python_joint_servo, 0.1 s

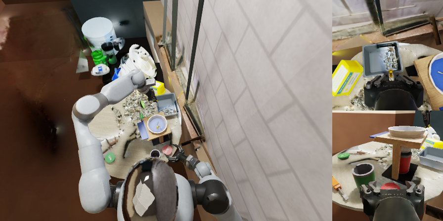R joints -105 58 20 121 4 -12 -27, 295 -61 74, 57 67 -47, 76 -65 0, 85. L joints -33 -71 94 -60 -61 26 54, 613 19 195, 4 -36 -93, -100 -6 -3, 14. Camera -13 -34 1281, 45 -1 -89, -2 -100 1
right.servo_j([-1.835, 1.014, 0.353, 2.120, 0.078, -0.205, -0.464])
right.gripper.move(0.085)
left.servo_j([-0.581, -1.234, 1.644, -1.047, -1.062, 0.447, 0.940])
left.gripper.move(0.014)

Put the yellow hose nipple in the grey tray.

right.gripper.move(0.086)
left.servo_j([-0.515, -1.236, 1.612, -1.015, -1.134, 0.532, 0.823])
left.gripper.move(0.000)
